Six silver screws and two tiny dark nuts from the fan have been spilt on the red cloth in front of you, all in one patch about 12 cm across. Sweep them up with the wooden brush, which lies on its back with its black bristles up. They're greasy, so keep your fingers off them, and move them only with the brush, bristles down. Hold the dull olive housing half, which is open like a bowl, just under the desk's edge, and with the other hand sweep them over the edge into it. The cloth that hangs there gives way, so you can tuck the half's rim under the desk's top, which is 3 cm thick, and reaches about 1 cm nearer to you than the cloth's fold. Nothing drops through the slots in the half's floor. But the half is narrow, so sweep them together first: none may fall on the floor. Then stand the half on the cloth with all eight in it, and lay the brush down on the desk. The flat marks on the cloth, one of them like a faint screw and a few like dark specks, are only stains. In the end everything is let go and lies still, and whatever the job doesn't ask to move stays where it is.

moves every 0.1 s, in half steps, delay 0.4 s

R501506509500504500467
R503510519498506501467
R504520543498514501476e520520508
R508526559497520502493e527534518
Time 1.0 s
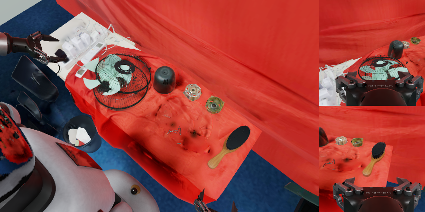C564 R553709270533556576592501460102e456669159 L409670394573558536543502410102e315639288

R497532574498520504500
R503530580498522501500
R498534580498520504500e650504477
R498544576492520503500e653524506
R499544575492520503500e620552547
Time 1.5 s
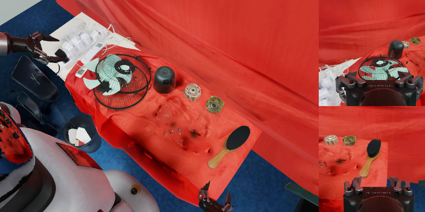C564 R556715277543559569585500447070e461674161 L409670394573558536543502410102e315639288

R499536575495518503500
R503524555498512501500
R499516539499508503500e532530541
R501510516e527510516
R503500508
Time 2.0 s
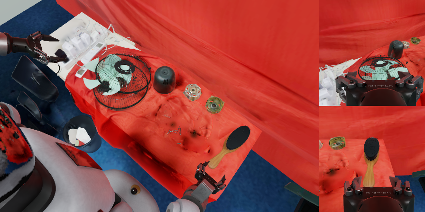C564 R558724294555562555571499430070e487682165 L409670394573558536543502410102e315639288

hold
hold
hold
R509510506
R516520513
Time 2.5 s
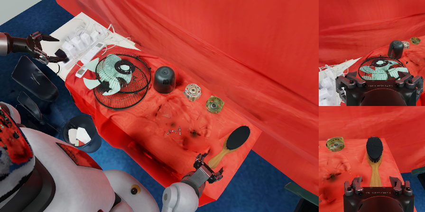C564 R558727301557564552567500426070e494689174 L409670394573558536543502410102e315639288

R529534526e555498514
R538544535e571498520
R543544532
R534542530
R524530522e546494515
R514520514e550484507
R511508505498498497460
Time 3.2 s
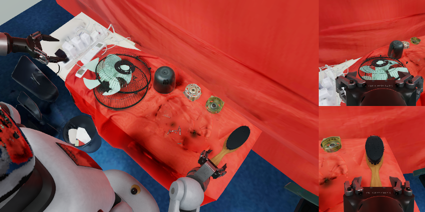C564 R565734306557563552567500426070e503689178 L409670394573558536543502410102e315639288

R501504502499500498460
R500500500500500500460
R498500501500500500460
R498500501500500500470
R500500500500500500476
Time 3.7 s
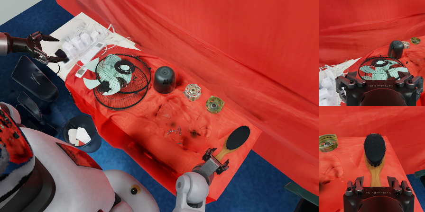C564 R570740310558563552567499426051e511689181 L409670394573558536543502410102e315639288

R500500500500500500476
R498500501500500500476
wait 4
R497484502502500503490 L516502494497500495500
R492468506503500505490 L529506490494500492500
R487444509509502511490e526482492 L564512477486498483500e496484508
R480428513514502514490e535478491 L592516465481498474500e494482516
R478426517519502518490 L604526455478500474500
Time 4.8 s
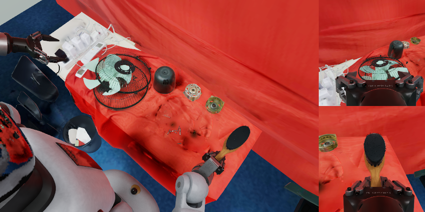C564 R569740310557564551567499426024e512688181 L409670394573558536543501410102e315639288

R468436521522504526490 L610524456477498472500
R463450520525506534490e509488489 L614520455476500471500e498502540
R461456521529506536490e517478482 L613520454476500471500e495490551
R464460519528506534490 L606528454473498474500
R460462519527506537490 L608524452473498474500
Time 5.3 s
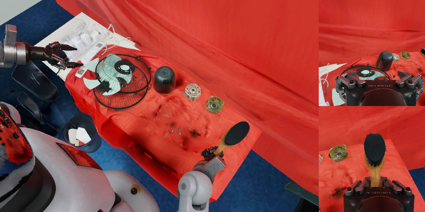C564 R563728313548567557564518426024e515686180 L428674388583547531544479413102e314639292

R458460523529508541490e487494484 L608522452472498476500
R461460521528508539490e488492482 L603522453468498478500e516526578
R460464519527506537490 L600524452465498480500e522526587
R458464520528506539490 L599528451463498484500
R458464520529506541490 L596528453461496488500
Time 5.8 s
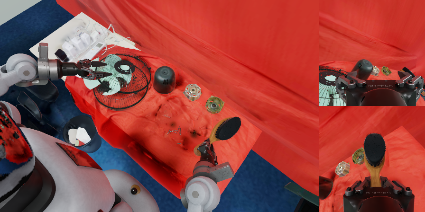C564 R550718320528564572546556432024e512685177 L456679378592531524538449423102e316644305

R460464519528508539490 L593528452457496490500
R460466519528508539490 L592528451454498492500
R458464520529508541490 L590528452453498495500
R462468518527508540490 L592526454453498495500
R463470517525506538490e453510502 L590528452452498496500
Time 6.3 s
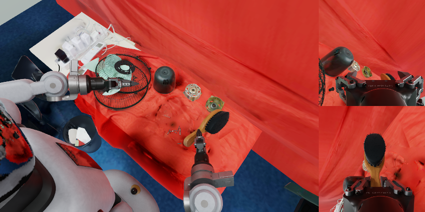C564 R537709326510551586517584448024e504686175 L482685367595523519530421447102e324655324

R474478512519506526490 L589530453452498496500e590604473
R484488508511504517490 L590528452452498496500e594596464
R491492504506502508490 L585528455453498495500
R498494501 L582526460456496496500
R500496500 L558524471468498499500
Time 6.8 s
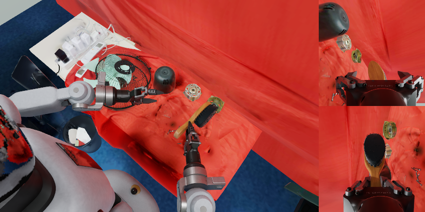C564 R526700331501531595483594470024e492690175 L505693355596526511527405487102e342678328

R501494502 L537516480480500499500
R501494502 L517510496490498499500
R500494500 L506506498
R500494500
R501494502
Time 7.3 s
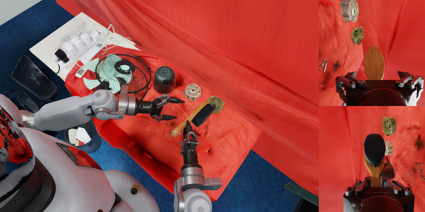C564 R525699332501528596478594473024e489691175 L524699345597525503524406523102e361695321

R501494502
R501494502
R500494500
R500494500
R501494502
R501494502
R501494502
R500494500
R500494500
R501494502 L513504501
R501494502 L526510502
R501494502 L544518504
R501494502 L557524506
R501494502 L558522505
R500494500 L553518503498500501500
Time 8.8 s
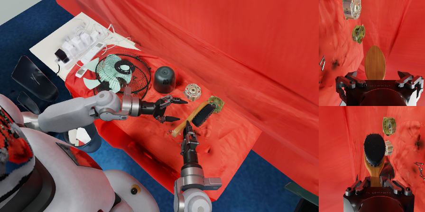C564 R525699332501528596478594473024e489691175 L527700344597525503523406526102e365697320

R500496500 L537512504
L522510504
L509508503501500502460
L503502501500500500460
L500500500500500500460
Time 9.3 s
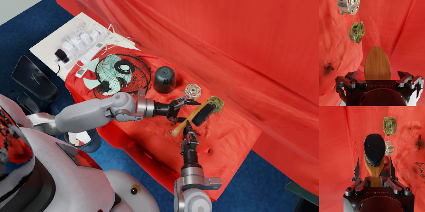C564 R525699332501528596478594473024e489691175 L540704345597525503523406527102e378701321

L500500500500500500460
L500500500500500500460
R500496500 L500502500500500500460
L500502500500500500460
L498502501500500500460
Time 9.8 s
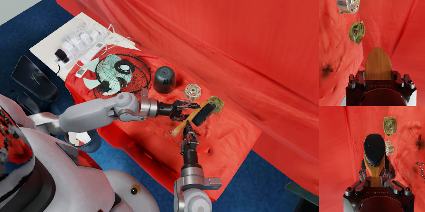C564 R525699332501528596478594473024e489691175 L542705345597525503524407527057e380702322

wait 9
R498500501500500500540
R498500501500500500540
R500500500500500500540
R502510499498500501527 L503490498
R503514498497500499514 L503488498
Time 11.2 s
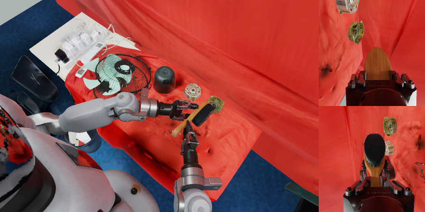C564 R525698332501528596478594473026e489690175 L542705345597525503523407527053e380702322

R503516498497500499506 L503488498
R503516498 L503490498
R503516498 L503490498
R503516498 L503492498
R503516498 L503492498
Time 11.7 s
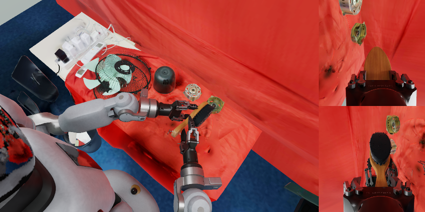C564 R524696333500526597478594475073e489691175 L542706346596526503525407527053e380701322

R503518498 L502492499
R503514498 L502494499
R509506484497498495500 L502496499
R517504472495498489500
R532504465493494478527 L490498507508504502490
R538506463490490471527 L478498514516508506490
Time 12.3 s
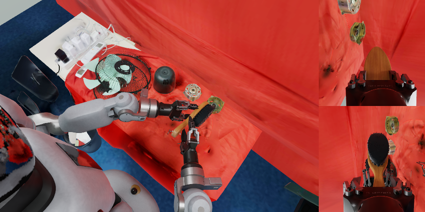C564 R525697332501526596478594474074e489690175 L542705345597526503524407527053e380701322

R543516478487490463520e569462473 L464502522528512513490
R538522496487488458506e579464486 L458502523537516516490
R532526512485486455500 L464506514540518517490
R532528519486486454500 L471510503541518518490
R532526522486486454500e580476516 L473514496541518518490
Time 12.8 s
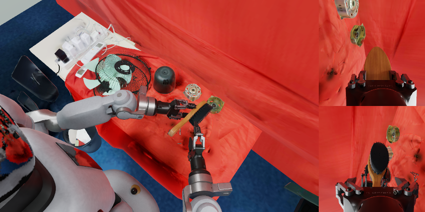C564 R531698326500531595497595469098e496685170 L539706347596529501529406518053e378699326

R534526523485486455500e585470516 L474512498540520517490
R533528524486484454500 L473514499541520518490
R532530527486486454500 L472514502541518518490e497480531
R533536531485486455500e562486536 L473514496538518518490e498480530
R534538537485486455500e564484542 L473516496539520519490
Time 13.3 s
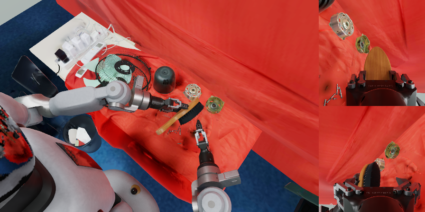C564 R541704329505542591539583460101e515680172 L531709349589545500544413477053e372692339

R536546543486486454500 L473520499541520518490
R532552551487486456500 L472522497541518518490
R530556557486486457500 L469528494541518518490
R531560561486486457500e542508573 L471526493541520518490e503462544
R529558562487486458500e540502572 L468532495539520519490e505460547
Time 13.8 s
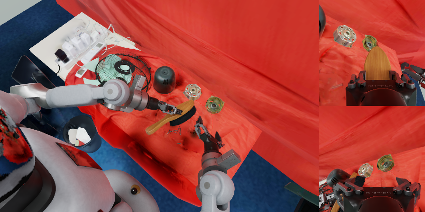C564 R550712337513549586575552459101e530677181 L524714349581559505550437440053e371686348

R532560558487486458500 L469532497541520518490
R522544543490492471500 L468534492538518518490
R513532527493496483500 L470530491535516517490e515476531
R508516512496498491500e517490518 L478520496528512513490e516470535
R504510502e516486506 L487512502517508508490
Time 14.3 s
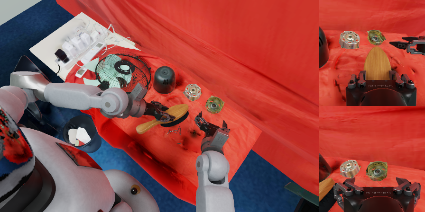C564 R559724352523551583593512466101e539679197 L516721348572568517545474414053e372679357

R505506497 L494506502508502504490
R505506497 L498502504e503492508
R505504497 Le503492508
R505504497 L498500504
R503504498 L496502505
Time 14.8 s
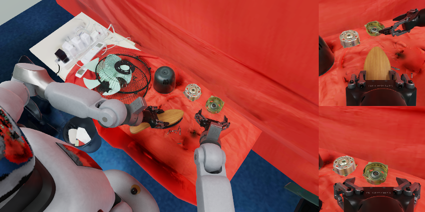C564 R561729357526551582595500470101e542679204 L511727346566571526536500407053e375674362

R503504498 L498500504
R502504499
hold
hold
hold
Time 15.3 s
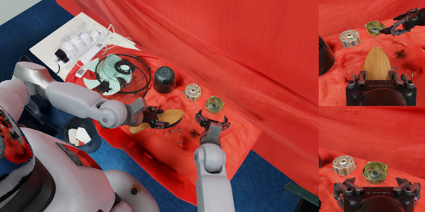C564 R562729357527552581595499469101e542679205 L511727346566571526536501407053e376674363

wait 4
R504508509 L501508502
R507514522 L506516501
R512526540 L506526501e510486515
R517534554 L504530499e511482519
R517536554 L501524504
R518534548 L498520501
R512524533 L500510500
R509518521 L499508498e507484514
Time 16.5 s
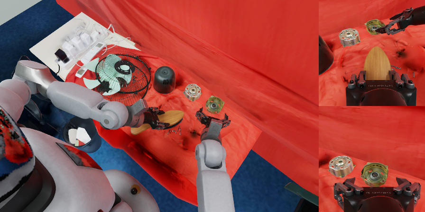C564 R564733363527551581595499469101e542681210 L512730346566570526537501407053e377673364

R502508511500500500460e508494512 L501504497e507484514
R499502503500500500460e509492503 L498504501
R502500499500498500460 L498504501
R502500499500500500460 L498504501
R502500499500500500460 L498504501
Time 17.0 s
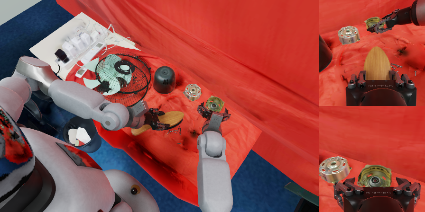C564 R567740372527552581595499469096e541683220 L512733346566570526536501407053e379671366

R500500500498500501460 L498504501
L498504501
L498504501
L498504501
L498504501
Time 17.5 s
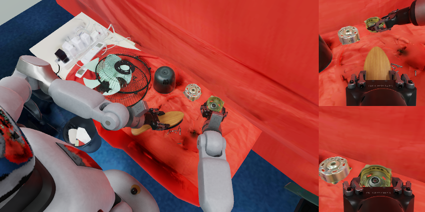C564 R567740372527552581595499469075e542682220 L512733346566570526536501407053e379670367

L498504501
hold
L498504501
L498504501
L498504501
L498504501
L498504501
L498504501
L498504501
R498486494 L498504501
R498474489 L498504501
R498456472 L498504501
R494448458 L498504501e503484512
R475460433503498498490 L498504501e506482516
R461474416 L496504501
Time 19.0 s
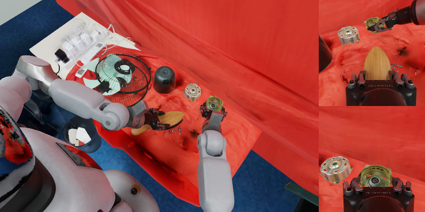C564 R566739371526553581595500470075e542682219 L512733346566570526536501407053e379670367

R451492398500496500490 L496504501
R449488397 L496504501
R451490393500496500490 L496504501
R446492397 L496504501e502486511
R444494401 L496504501e503484512
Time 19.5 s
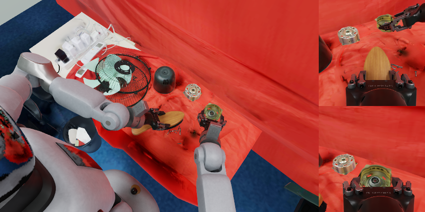C564 R560731356525552582596500471075e543677203 L512733347566570526536501407053e380668369

R436496403499496498490 L496504501
R426500407 L499504491
R422504412e479454440 L503504483
R411506420e473466448 L510504465
R410506426 L515504447
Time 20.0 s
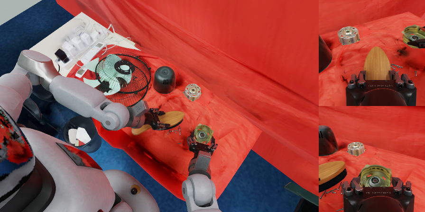C564 R546729330523552582596500473075e541664181 L512733347566570526536501407053e381667370

R403508430 L517504436
R400512432 L517504436
R398512433 L516504437
R398512433 L516504437
R407512439e462504472 L517504438
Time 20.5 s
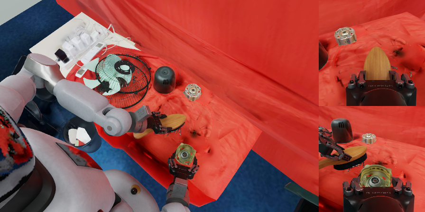C564 R526730309523552583597498474075e537653168 L515733342566570528538502407053e386670369

R420510448e461504473 L517504438
R448506465 L511504452
R466504477 L508504461
R488500489 L501492480e512494504
R497500495 L498480489e504486514
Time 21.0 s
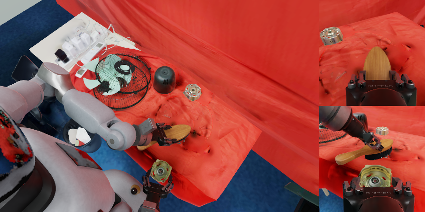C564 R502733293522552583597498475075e531652162 L519733329566570528537502407053e395677364

L504470499499516498490
L516460506499526496490
L528468513501538497490
L537478504499548496490
L535488517501548497490e500412555
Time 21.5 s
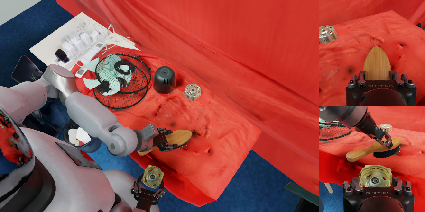C564 R496734289522552582597499475075e528653160 L520732324565571525535501406053e399677364

L533494517502548499490e513410549
L535490520503550498490
L533494517502550499490
L534494518502548499490
L537492519502548499490
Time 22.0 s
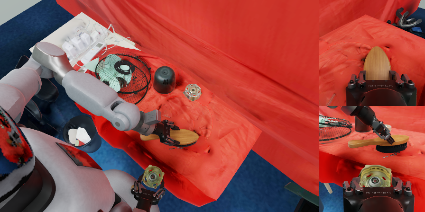C564 R496734289522552582597499474075e528653160 L526729324570571497496500400053e396660376

L535494517502548499490e565450512
L538494521501548497490
L537496519502546499490
L535496520503544498490
L529494514502532499490
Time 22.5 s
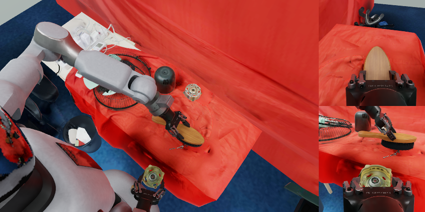C564 R496734289522552582597499474075e528653160 L532729326561571465450500413053e405645382

L520496516502518499490
L511496505501510497490e516508494
L506494498e503510498
L503492491
L503492491
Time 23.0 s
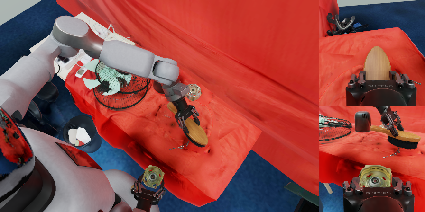C564 R496734289522552582597499474075e528653160 L538729329545571445422500437053e423638381

L503492491
L502492492
L503492491
L503492491
L503492491
L502492489
L502492489
L501494490
L502496492
L502496492
